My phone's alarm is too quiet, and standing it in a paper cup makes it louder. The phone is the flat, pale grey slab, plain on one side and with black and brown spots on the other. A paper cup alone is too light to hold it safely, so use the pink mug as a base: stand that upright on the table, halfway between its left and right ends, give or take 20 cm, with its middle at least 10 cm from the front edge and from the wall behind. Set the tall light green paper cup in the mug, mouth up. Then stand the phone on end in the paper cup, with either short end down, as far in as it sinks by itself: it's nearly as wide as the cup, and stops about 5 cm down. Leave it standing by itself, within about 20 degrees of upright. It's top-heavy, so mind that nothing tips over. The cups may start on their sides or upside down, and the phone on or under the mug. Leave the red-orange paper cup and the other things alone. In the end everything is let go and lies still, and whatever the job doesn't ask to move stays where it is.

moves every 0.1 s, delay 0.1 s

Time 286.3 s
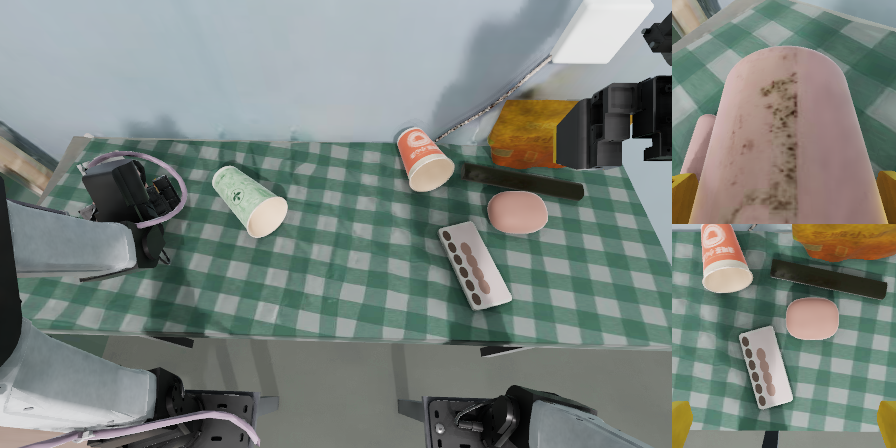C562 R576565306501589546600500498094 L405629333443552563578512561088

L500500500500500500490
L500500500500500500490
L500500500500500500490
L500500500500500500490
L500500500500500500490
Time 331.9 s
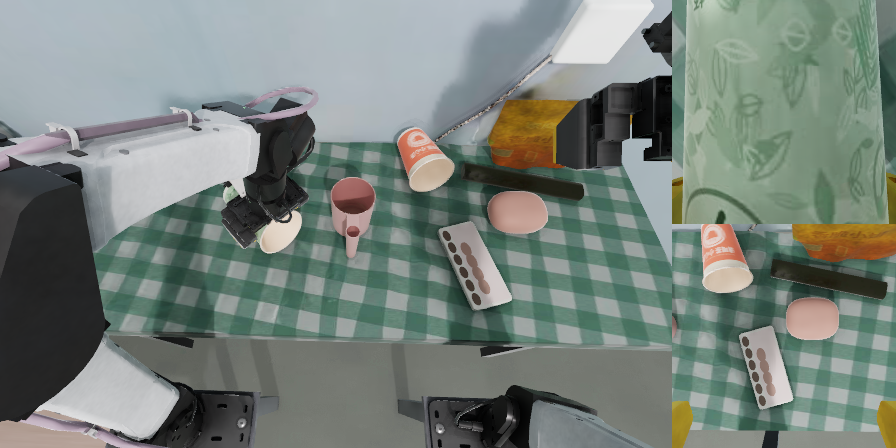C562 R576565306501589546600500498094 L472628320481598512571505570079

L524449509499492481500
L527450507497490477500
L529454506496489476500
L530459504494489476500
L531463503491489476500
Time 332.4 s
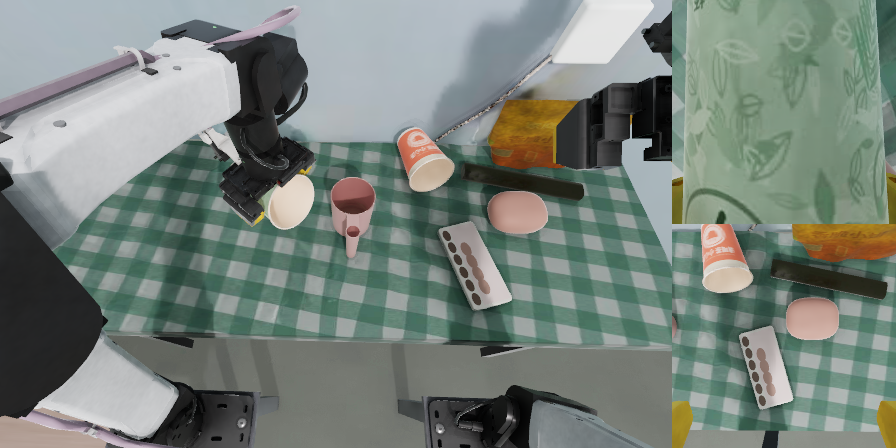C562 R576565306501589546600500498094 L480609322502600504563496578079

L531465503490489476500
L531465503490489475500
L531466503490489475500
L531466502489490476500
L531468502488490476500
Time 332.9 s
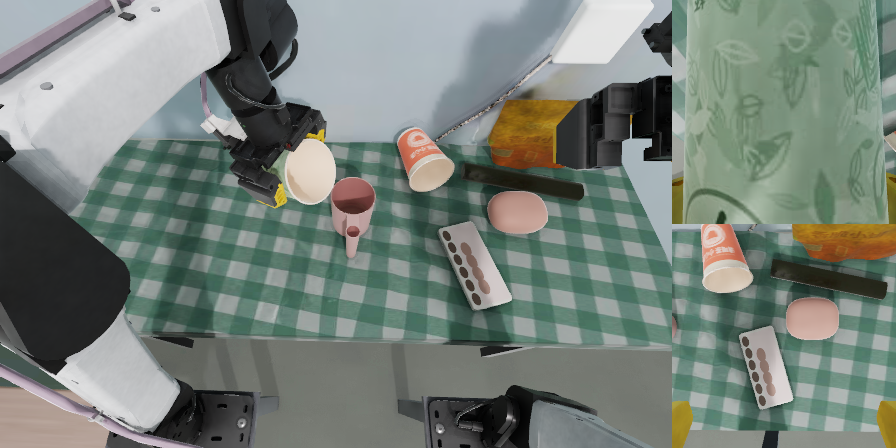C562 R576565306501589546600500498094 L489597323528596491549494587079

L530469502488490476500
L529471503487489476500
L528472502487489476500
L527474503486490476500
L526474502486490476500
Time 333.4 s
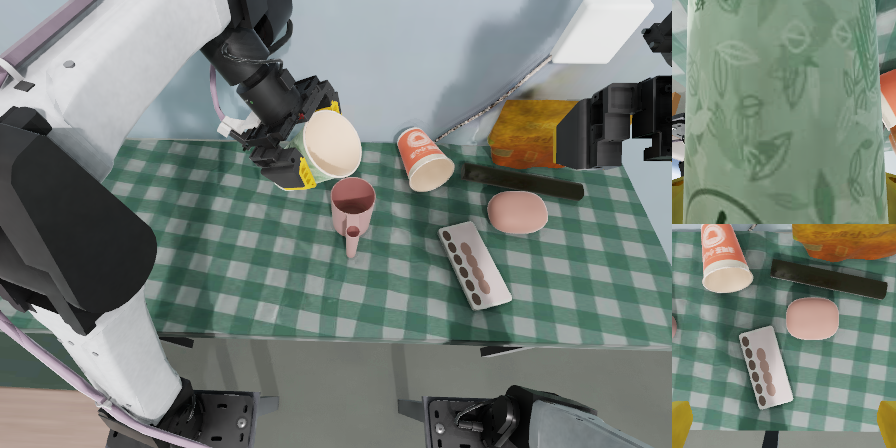C562 R576565306501589546600500498094 L499590323552583481536499593079

L526475503485490476500
L525476503485490476500
L524477505485491476500
L523478506484491476500
L522481506484491476500
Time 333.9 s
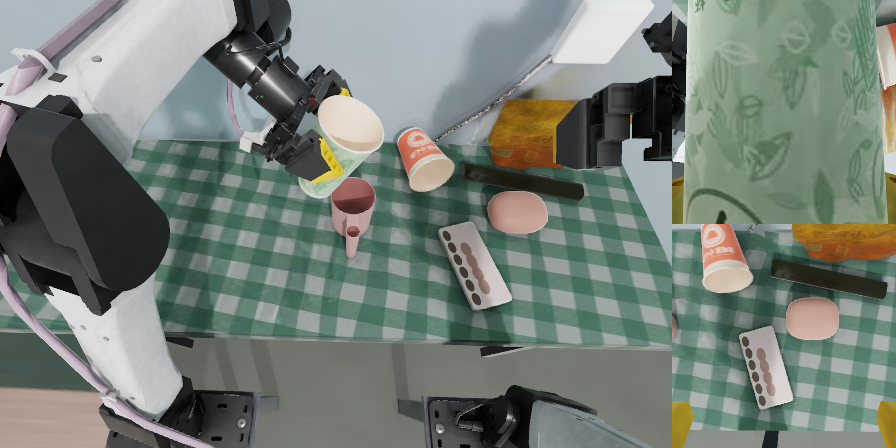C562 R576565306501589546600500498094 L507586324572564473526511596079

L520482507484491476500
L513485502487494482500
L509491501487495485500
L507497502489496487500
L506500502490496489500
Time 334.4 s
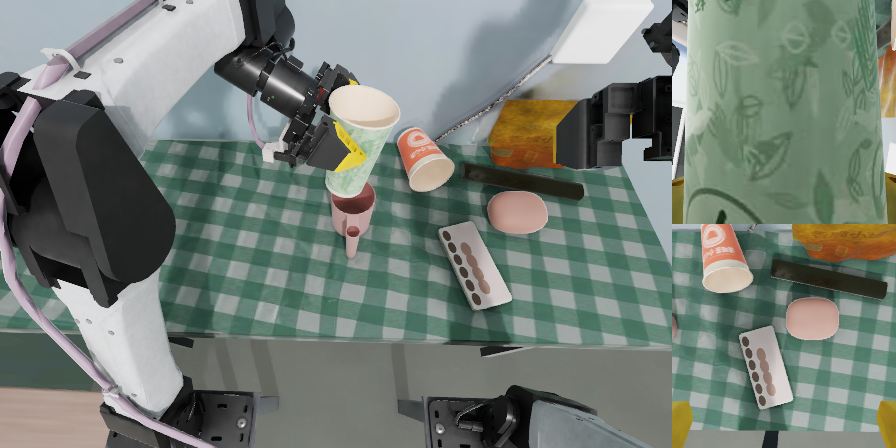C562 R576565306501589546600500498094 L513583325585544472521520596079

L504501501493497491500
L502502500494498493500
L501502499495499494500
L501501500497499494500
L501501501498499495500
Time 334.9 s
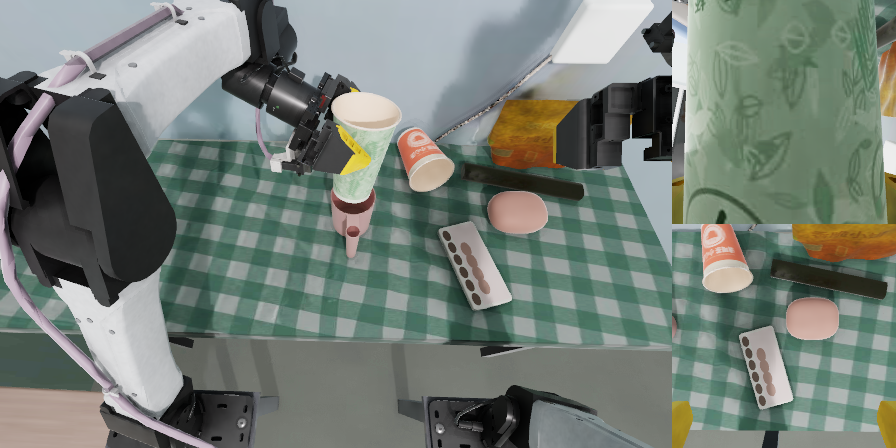C562 R576565306501589546600500498094 L515585326588538471520525595079

L500499500498499495500
L500498500497499496500
L500498500498499496500
L500497500498499496500
L499497500498499496500
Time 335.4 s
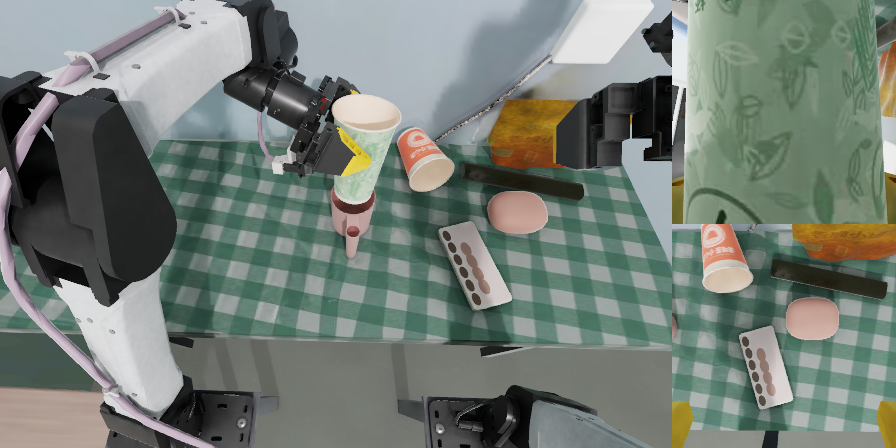C562 R576565306501589546600500498094 L515586326588537472520525595079

L499497500498499496500
L499497500498499496500
L499501499498499496500
L498504499498499495500
L498506499498499495500
L498506500498499495500
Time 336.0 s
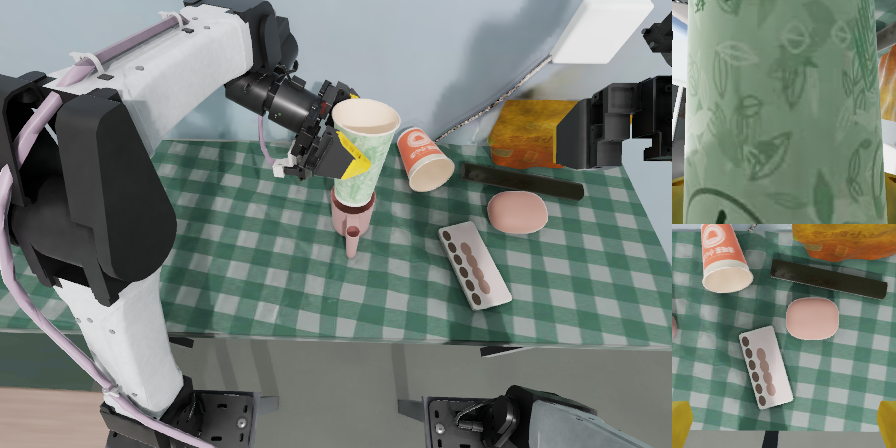C562 R576565306501589546600500498094 L515588326589537471520526595079

L498506502499499496500
L499506503499499496500
L500507505499500496500
L500508506498500496500
L500508506500500496500
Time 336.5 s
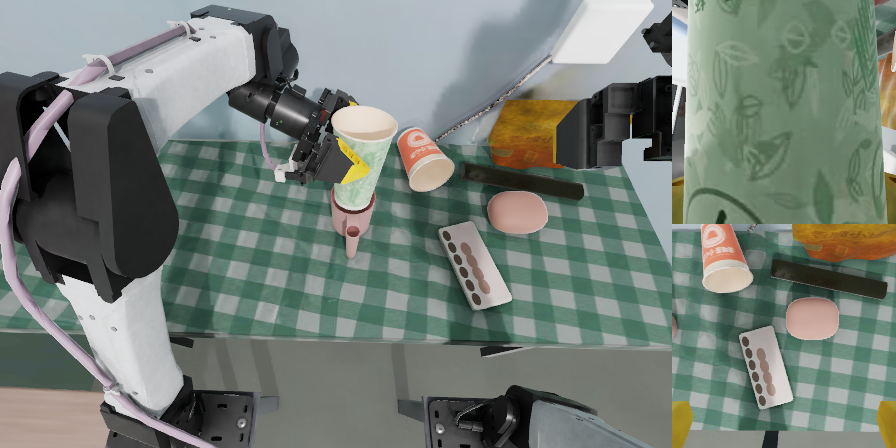C562 R576565306501589546600500498094 L515591326589536471520526594079

L500504506502499495500
L499502503504499495500
L498505498503500495500
L497503494503500495500
L497500492507500495500
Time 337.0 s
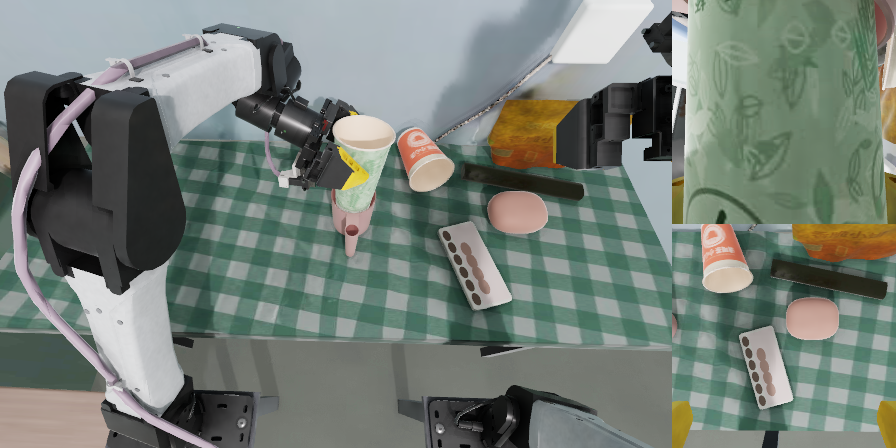C562 R576565306501589546600500498094 L515598328589536471520526594079

L497497491509499494500
L496498489510500496500
L496497488509500496500
L497498489510500497500
L497497491507500497500
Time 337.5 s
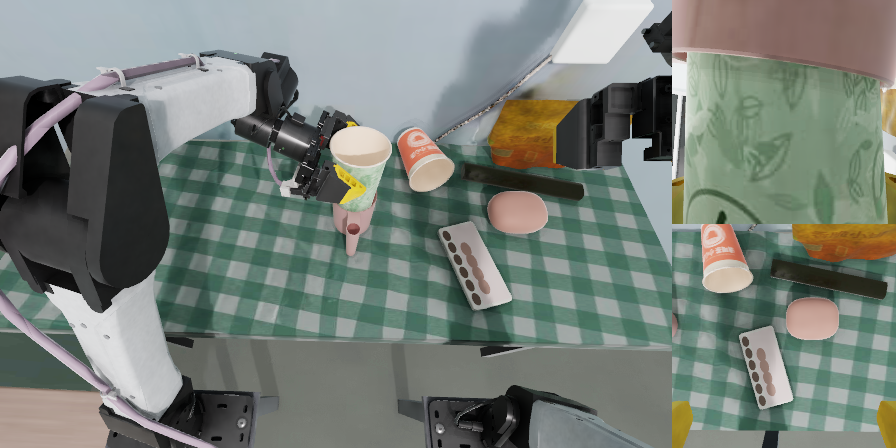C562 R576565306501589546600500498094 L515602326591534475521515597079

L497496492507500498500
L498496492507500497500
L498497492508500497500
L498497492507500498500
L498499492506500498500
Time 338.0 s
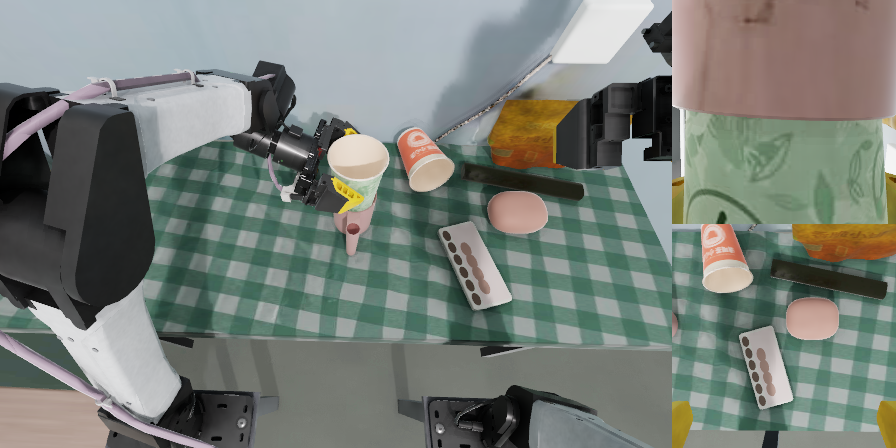C562 R576565306501589546600500498094 L514604325591534478521506598079

L498499493504500499500
L499499494
L499499494
L499499494
L499499494
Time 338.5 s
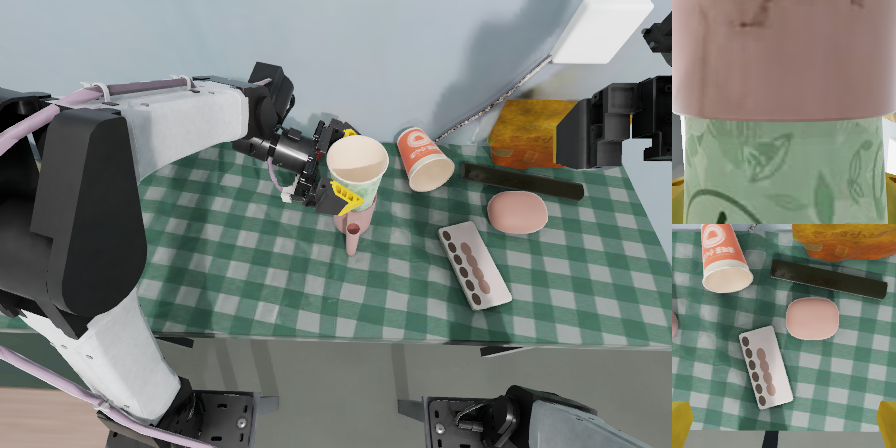C562 R576565306501589546600500498094 L514604324592534480520502598079

L499499494
L499499494
L499499495
L499499497
hold
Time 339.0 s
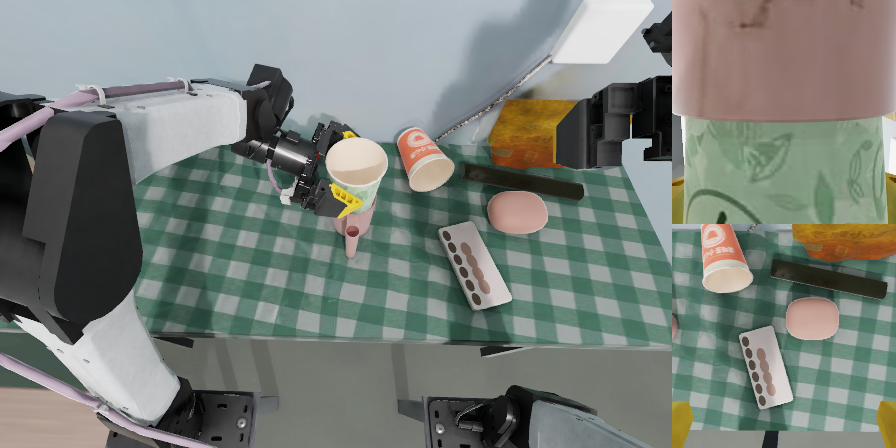C562 R576565306501589546600500498094 L514604323592534480520501598079

hold
hold
L500499500501500500515
L500499500501500500515
L500497501501500499509
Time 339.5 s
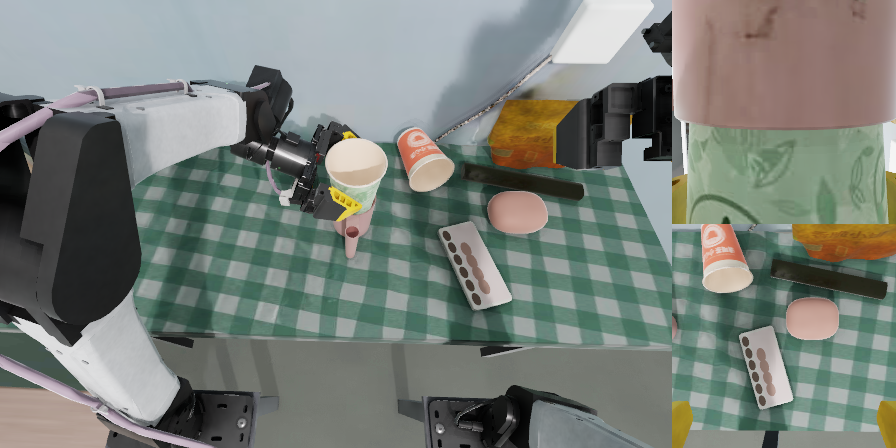C562 R576565306501589546600500498094 L513605323592535480520502598089

L501494501
L502493501502501497500
L502493501502501497500
L502492501502501497500
L502492501502501497500
L502492501502501497500
L502492501502501497500
L501492501501501497500
L501492502501500497500
L502492502502501497500
L502492501501501497500
L497490502501501497500
L493488504502501497500
L486483507503501497500
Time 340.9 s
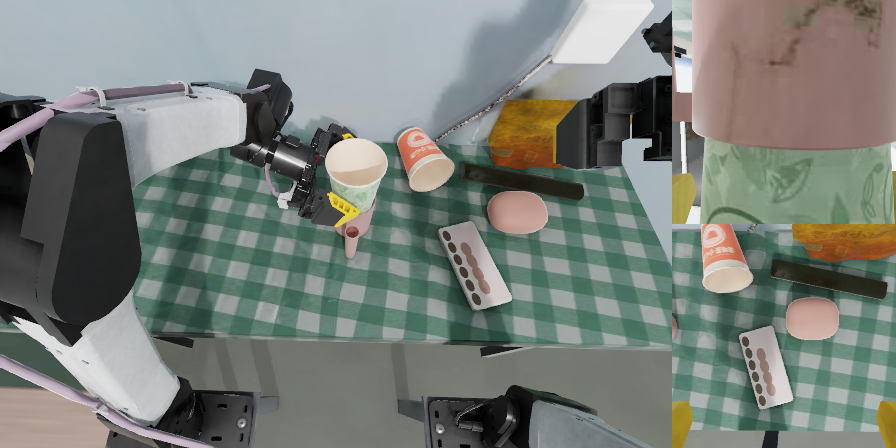C562 R576565306501589546600500498094 L513606321591536479520505598093

L480479513506500496500
L473478517507500495500
L469480518508501495500
R499512496500498500500 L466481519510501495500
R497523493500497500500 L464482519513502496500
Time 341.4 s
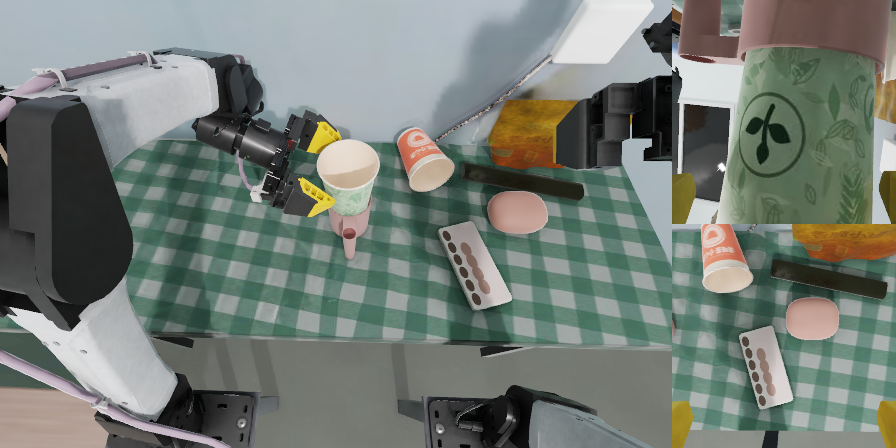C562 R576566306501589546600500498094 L502598322591536478519510598093

R496522492500496500500 L475488517513502496500
R495525489501495500500 L480493514516504498500
R495530488502494500500 L483496509515504500500
R494538484501493501500 L480495508515504502500
R494539484500492501500 L481495507516504503500
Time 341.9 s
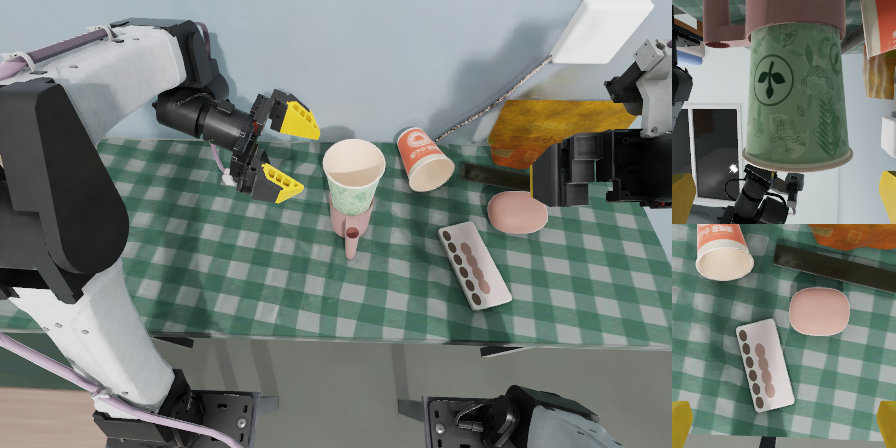C562 R574577303499588547600500501094 L493592324591536480522499598093

R494540485500491501500 L483495506517505504500
R493541485501491501500 L485494503518506505500
R494529489501493501500 L488493503515504504500
R494529489501493501500 L487491502516504504500
R494532490502493500500 L486487501517504505500
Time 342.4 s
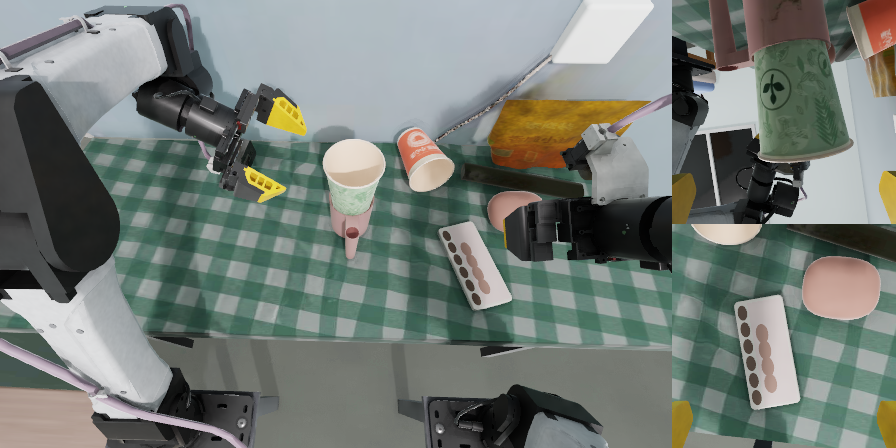C562 R573593298495588547600501509094 L487592325588544481528486595093

R493540485501492501500 L485486501519505505500
R494529488500493501500 L488488502516504504500
R494529489500493501500 L487488502516504505500
R494533490502492500500 L486488501517505506500
R493541486501492501500 L484486501519505506500
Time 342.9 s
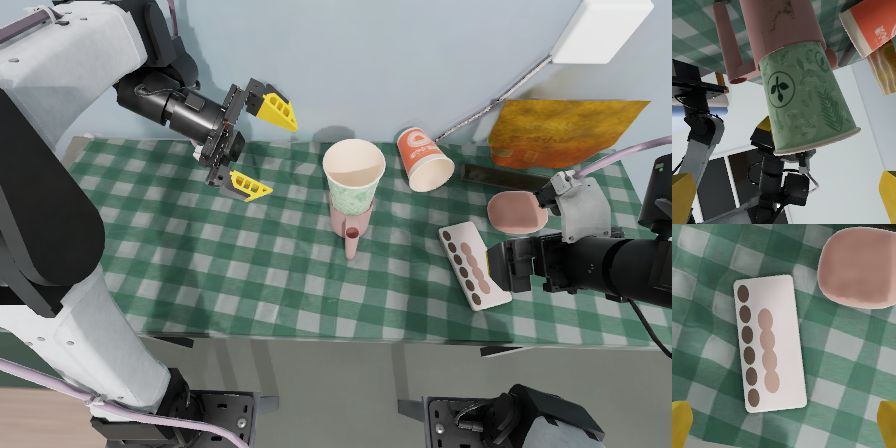C562 R571604294492588547599501515094 L484590324585550483533475591093

R492541485501492501500 L481484500522507508500
R492539486501491501500 L478483500524508510500
R493525490501493501500 L476483499526509511500
R495512495501495501500 L476484498526510512500
R497503499502497501500 L475484498526510513500
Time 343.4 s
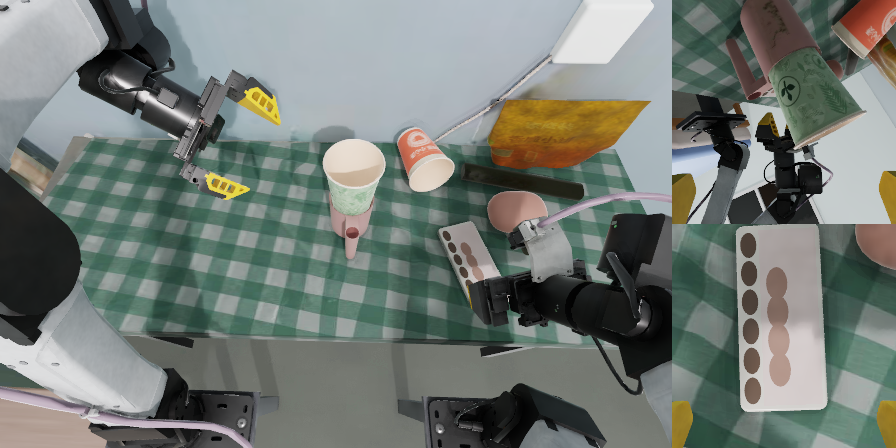C562 R569620288489588547598501522094 L478586323578562489543459580093

R498502500 L475485498526510514500
R498503499 L474485499526511515500
R498503499 L474485499525511515500
R498503499 L474486500525511516500
R498503499 L473485501525511517500
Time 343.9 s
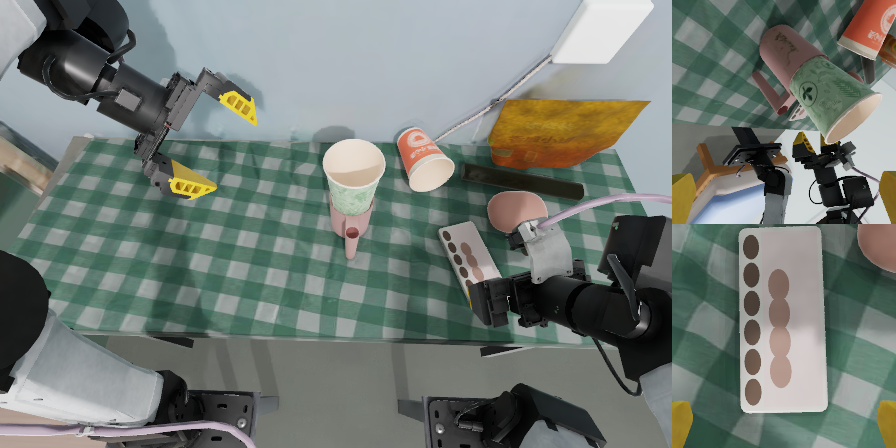C562 R569620288488587548597501523094 L470581320567574499559448561093

R498503499 L473484500524511518500
R498502499 L472485500523511518500
L472485500523511519500
L471485500522511520500
L471485498521511521500
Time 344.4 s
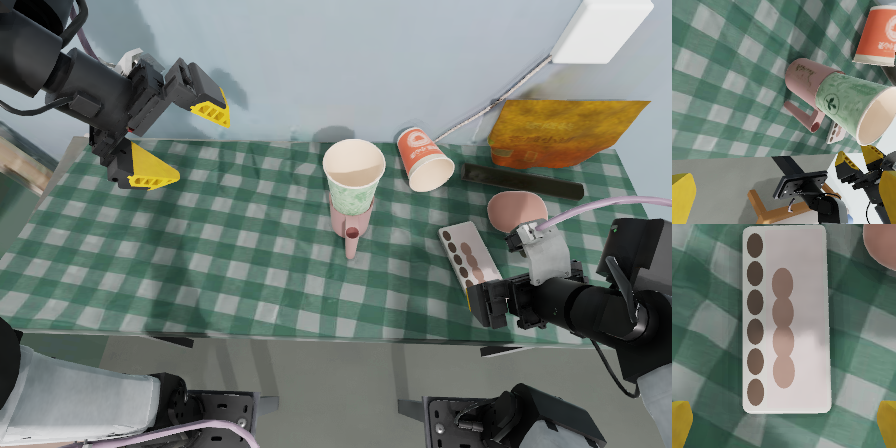C562 R569621288487587548597501524094 L461576318550585515578448536093

L471487498519511521500
L470488498517510522500
L470489497516510523500
L470490497515509523500
L471491496513509523500
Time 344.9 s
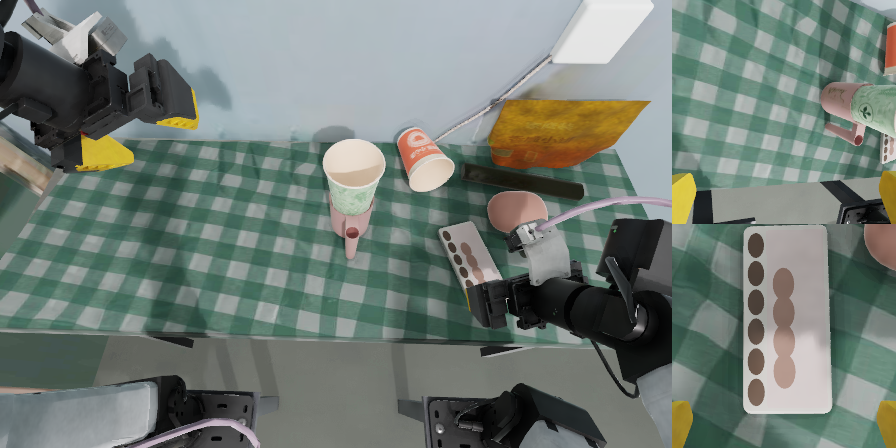C562 R569621288487587548597501524094 L452569316531590532592463514093

L477495497508507518500
L479497498506505516500
L480498499506504515500
L481496499506504514500
L483495498505503512500
